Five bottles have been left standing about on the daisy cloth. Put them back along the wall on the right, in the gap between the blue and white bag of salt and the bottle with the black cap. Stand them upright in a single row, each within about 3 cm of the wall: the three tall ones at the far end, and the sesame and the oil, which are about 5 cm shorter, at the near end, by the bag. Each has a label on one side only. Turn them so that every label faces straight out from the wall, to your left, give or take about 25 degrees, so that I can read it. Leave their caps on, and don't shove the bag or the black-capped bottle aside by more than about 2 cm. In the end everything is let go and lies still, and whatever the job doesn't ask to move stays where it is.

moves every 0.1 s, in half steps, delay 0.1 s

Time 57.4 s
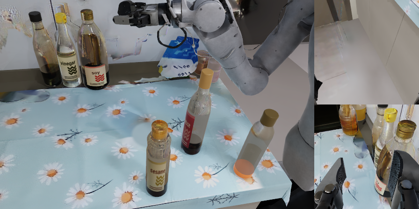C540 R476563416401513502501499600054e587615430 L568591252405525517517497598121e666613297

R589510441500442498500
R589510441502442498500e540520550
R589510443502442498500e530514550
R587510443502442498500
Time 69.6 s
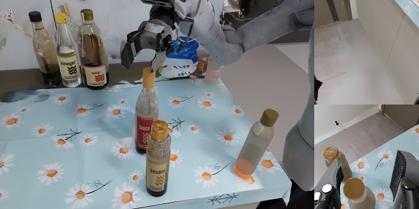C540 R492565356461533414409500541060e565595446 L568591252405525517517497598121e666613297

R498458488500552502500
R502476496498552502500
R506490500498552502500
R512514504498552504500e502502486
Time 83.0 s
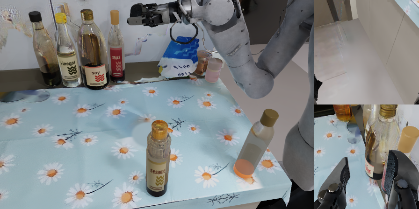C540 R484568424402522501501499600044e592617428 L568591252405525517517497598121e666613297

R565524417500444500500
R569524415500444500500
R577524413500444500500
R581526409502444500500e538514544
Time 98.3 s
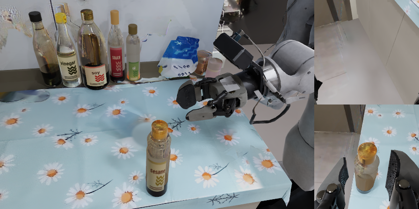C540 R515576338408527471470499595048e597613408 L568591252405525517517497598121e666613297

R472522492500506500514
R450544484502510500509
R434558481502512500500e470486498
R448552484502510498500e468486500
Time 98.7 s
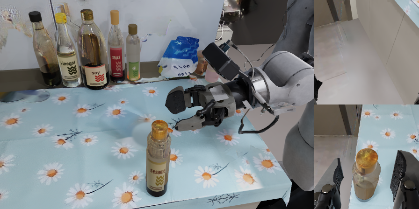C540 R508582335406526476475500597061e596612408 L568591252405525517517497598121e666613297

R464530494502506500500
R484512496
R494506500
hold
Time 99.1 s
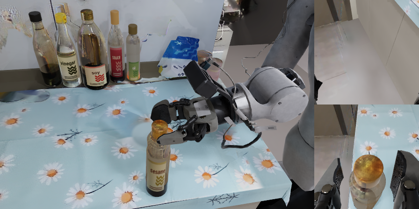C540 R502587334406526479478499598061e593610408 L568591252405525517517497598121e666613297

hold
R498502502
R498502502
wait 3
R500502500500500498460
R500502500500500498460
R500500500500500500460
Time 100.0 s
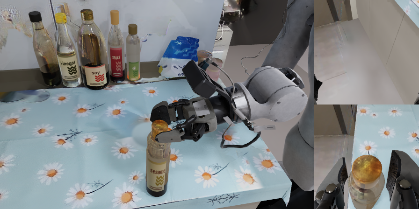C540 R502587334406527479478499598042e592610408 L568591252405525517517497598121e666613297

R500500500500500500465
R500500500500500500465
R500500500500500500465
R500486500
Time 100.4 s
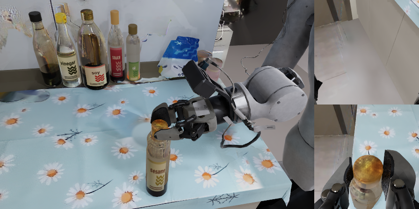C540 R502587334406527479478499598035e592610408 L568591252405525517517497598121e666613297

R500472500
R498466510
R498464522498498504490
R494474548498494504490e482514544
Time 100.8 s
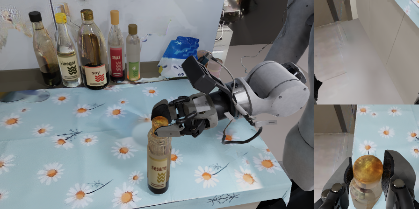C540 R502585335406528479478499597035e591609408 L568591252405525517517497598121e666613297

R493484568498492502490e485522564
R489488596500492504490
R489490612500490504490
R487494630500488504490
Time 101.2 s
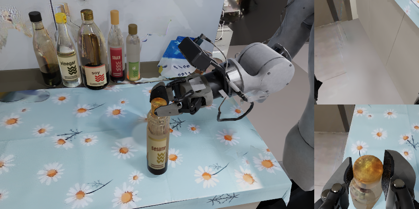C540 R501583348408528471470499595035e590613420 L568591252405525517517497598121e666613297

R487494642500488502490
R485492648500488504490
R485490646500488504490
R485492646500488504490
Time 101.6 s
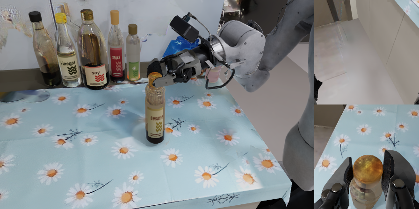C540 R500583374413528460458500591035e593618442 L568591252405525517517497598121e666613297

R485492644500490504490
R487494630502492504490
R489494616502492504490
R493496590500494502490
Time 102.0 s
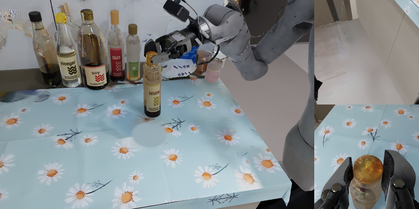C540 R498583398417527451449500586035e600618460 L568591252405525517517497598121e666613297

R491500576500498502490
R494512544
R496522526e524498522
R500524508e520498514
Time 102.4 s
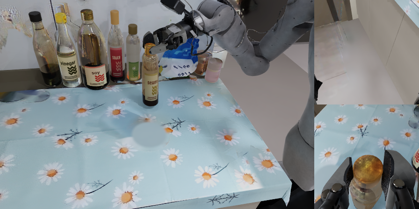C540 R496584411418527449447500585035e604617467 L568591252405525517517497598121e666613297

R502518504
R502506502
R500504502
R500504502
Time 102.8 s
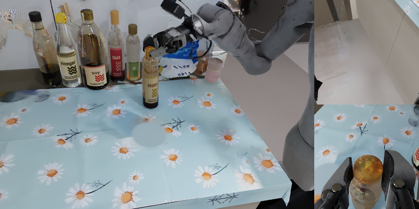C540 R496587411418526449447499585035e607617468 L568591252405525517517497598121e666613297

R500504502
R500504502
R500504500
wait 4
R502502500500498498527
R502502502500498498527
R500502502500506500523
R498494502500514504507
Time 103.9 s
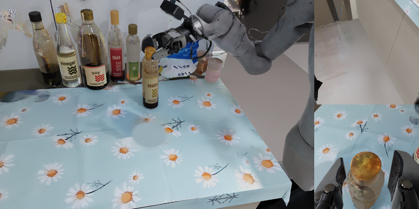C540 R496588412418527450448499585057e607617468 L568591252405525517517497598121e666613297

R502492496498526506500
R502492498496540506500
R506494490494546508500
R506494490496550508500
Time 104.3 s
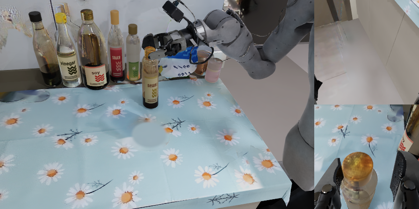C540 R495588415407524473471498596061e609619462 L568591252405525517517497598121e666613297

R506494488496550508500
R504490486496550510500
R502492486498552508500
R502494486498552508500
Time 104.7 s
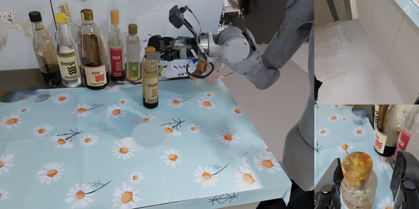C540 R496588417402518513512497599061e608622448 L568591252405525517517497598121e666613297

R500494486498544508500
R498498488498536504500e509490382
R498498492498524502500e515490404
R498502492496514500500
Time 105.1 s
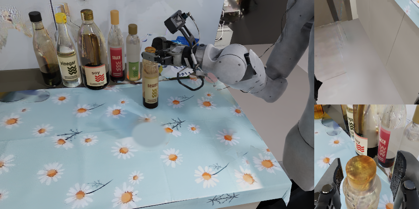C540 R496587416410513542542497591061e606622429 L568591252405525517517497598121e666613297

R498500500498506500500
R498494500
R498492502
R498492502
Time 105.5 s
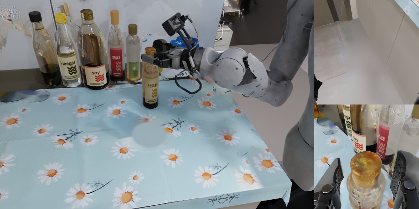C540 R496588415412514546546498589061e607621423 L568591252405525517517497598121e666613297

R498494502
R498496502
hold
hold
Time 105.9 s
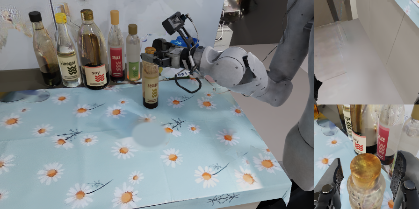C540 R496587415412513546546498589061e607621423 L568591252405525517517497598121e666613297

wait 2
R500500500500500502460
R500500500500500502460
R502500500500500500460
R502502498500500500465
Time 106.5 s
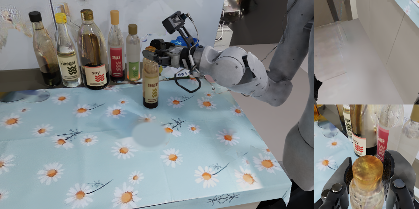C540 R496587416412513546546499589035e607621423 L568591252405525517517497598121e666613297

R500502498500500500465
R500502498500500500465
R500486498
R500472500
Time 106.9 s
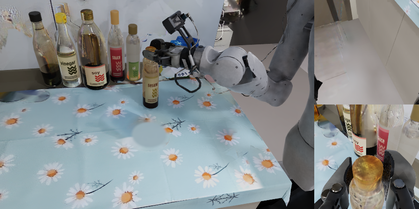C540 R496587415412513546546499589035e606621423 L568591252405525517517497598121e666613297

R502466512
R502464526498504504490
R506476552500506502490e504502502
R509482570500506502490e512506514
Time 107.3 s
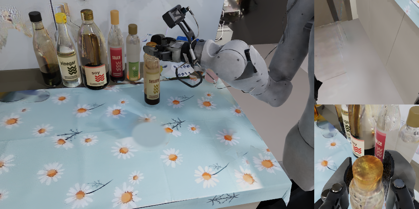C540 R496584418413514546546498589035e606620422 L568591252405525517517497598121e666613297

R513488590498508502490
R515490598500508502490
R509492588500508502490
R503496572502506502490
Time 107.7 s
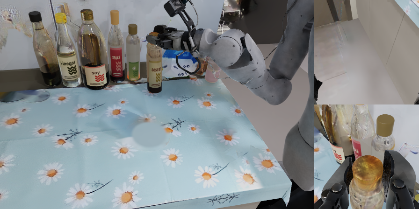C540 R498583434415516550550499587035e608622427 L568591252405525517517497598121e666613297

R498496548
R498494536e508502506
R500492518e506500494
R502492508
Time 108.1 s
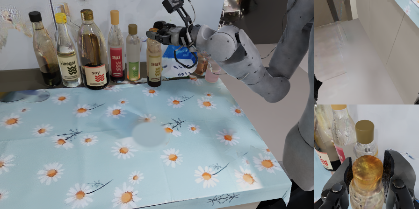C540 R498584442415515551551498586035e609623431 L568591252405525517517497598121e666613297

R502490502
R500490504
R500490504
R500490504
R500492502
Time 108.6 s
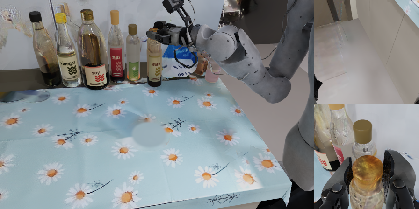C540 R498584443415515551551498586035e610623430 L568591252405525517517497598121e666613297

R500494502
R500496502
hold
hold
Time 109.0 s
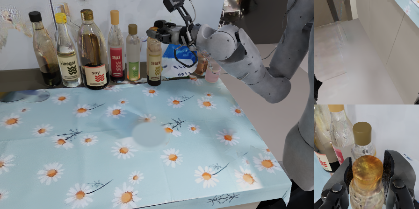C540 R498583443415515551552498586035e609623431 L568591252405525517517497598121e666613297

hold
R498500508
R496502516
R492506538
R489510554498500498490
R491514556
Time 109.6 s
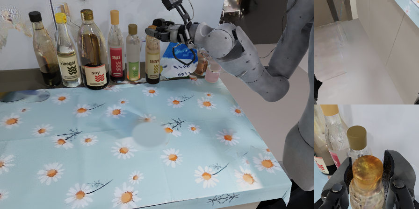C540 R497583448415515551551499586035e609623433 L568591252405525517517497598121e666613297

R492514548
R496518526
R500522510
R500518500
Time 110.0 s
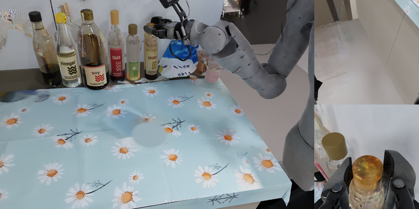C540 R495585455415515551552499586035e609623438 L568591252405525517517497598121e666613297

R500512500
R500506500
R502506500
R502506500
R500504500
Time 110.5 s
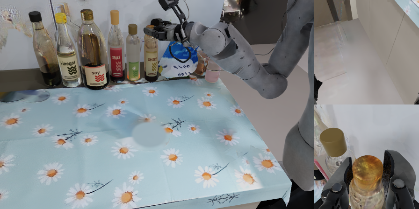C540 R495587455415515551552499586035e610624438 L568591252405525517517497598121e666613297

R500504500
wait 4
R502502498500500500517
R502502498500500500517
R512496492500500498515
R522488484
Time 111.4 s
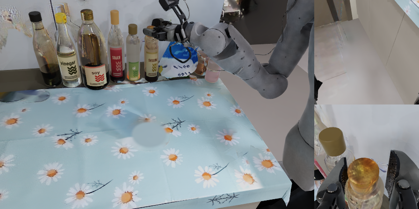C540 R496587455416515552552499585048e611624438 L568591252405525517517497598121e666613297

R548468464
R572456449
R581450441498496504500
R581454441500496504500
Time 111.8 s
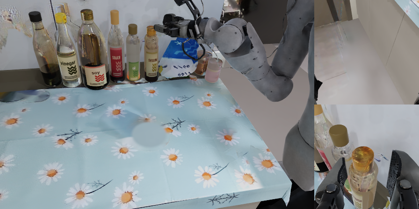C540 R507579449416514552553498585050e614624433 L568591252405525517517497598121e666613297

R562470453
R538482466e532494458
R516494484e522496470
R506502492
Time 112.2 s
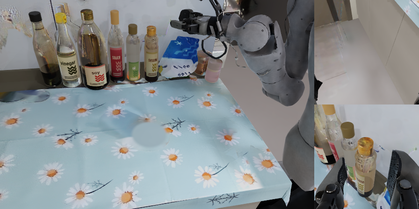C540 R518573442415513552552498586051e620623427 L568591252405525517517497598121e666613297

hold
hold
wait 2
R488508506500504502506
R476516512500506502506
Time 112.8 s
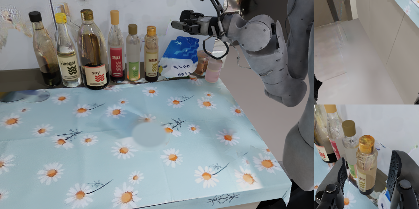C540 R518573441415513552552499586051e621623426 L568591252405525517517497598121e666613297

R444538529500512500500
R420552543500516500500
R416554551502514498500
R424544553502512500500
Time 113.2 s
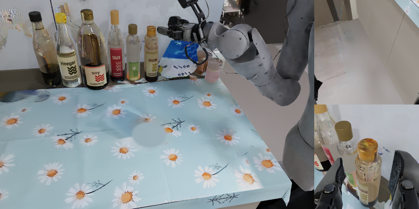C540 R506582447419513558558500581056e616623428 L568591252405525517517497598121e666613297

R448526540502508500500
R468514526
R486502514e498498490
R494500508e504498486
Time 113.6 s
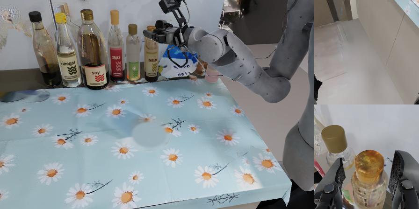C540 R497587453422512561561499579056e609623431 L568591252405525517517497598121e666613297

hold
hold
hold
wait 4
R500500500500500500460
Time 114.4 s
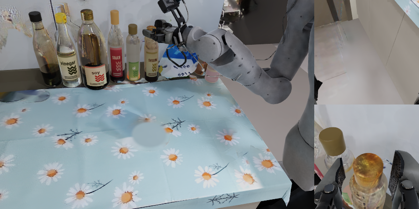C540 R497587454422513561562499579056e609623429 L568591252405525517517497598121e666613297

R500500500500500500460
R500500500500500500460
R500500500500500500465
R500500500500500500465
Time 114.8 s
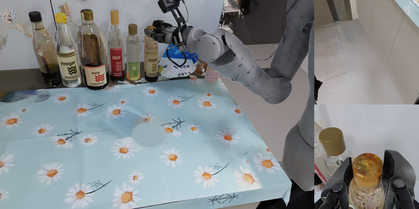C540 R497587454422513561562499579035e609623429 L568591252405525517517497598121e666613297

R500500500500500500465
R500490502
R498480504
R494486512
R490490518
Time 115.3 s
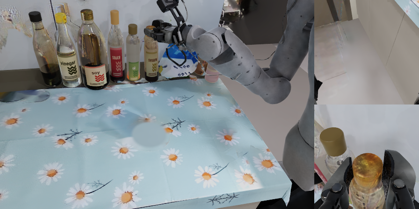C540 R496586454422514561561499579035e609622429 L568591252405525517517497598121e666613297

R492500516
R498502508e510500490
Re510500486
hold
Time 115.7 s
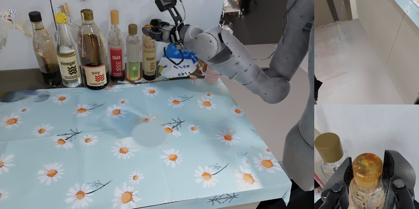C540 R495587456422513561561499579035e608622429 L568591252405525517517497598121e666613297

hold
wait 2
R502500500500500500517
R502500500500500500517
R514498490500500500514
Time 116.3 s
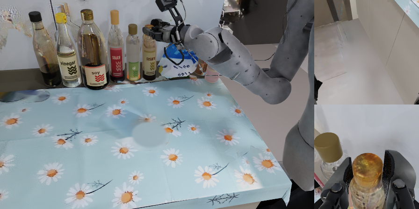C540 R495587456422513561562499579041e609622428 L568591252405525517517497598121e666613297

R524498480
R542496462
R554492453498498498500
R546470458492492492500
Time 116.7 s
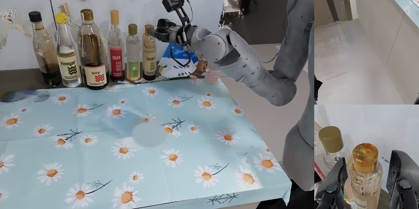C540 R501585452422512562562498578050e612622425 L568591252405525517517497598121e666613297

R530448468486490486500
R538436466492498498500e474488470
R550440454500506508500e498494480
R544470456506502510500
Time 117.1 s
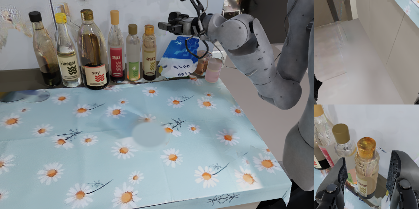C540 R510576445422518560561499579050e613621419 L568591252405525517517497598121e666613297

R536490466506500510500
R520502484504500504500
R506504492
hold
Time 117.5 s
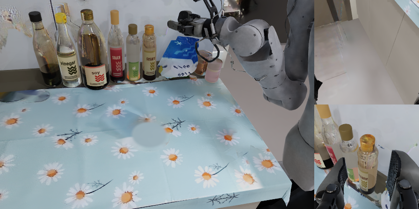C540 R516573440422512561562499579050e617621418 L568591252405525517517497598121e666613297

hold
hold
hold
hold
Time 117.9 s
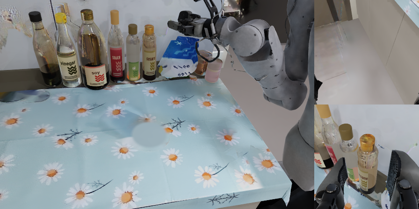C540 R516573440422512561562499579050e617621418 L568591252405525517517497598121e666613297

hold
hold
hold
hold
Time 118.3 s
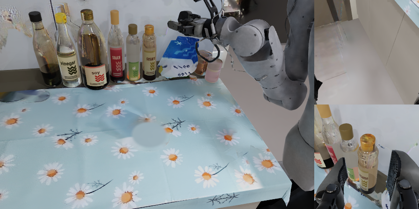C540 R516573440422513561561499579050e617621419 L568591252405525517517497598121e666613297

hold
hold
hold
hold
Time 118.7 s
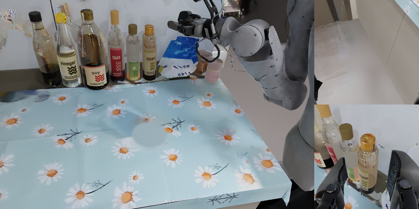C540 R516573440422513561561499579050e617621419 L568591252405525517517497598121e666613297

done
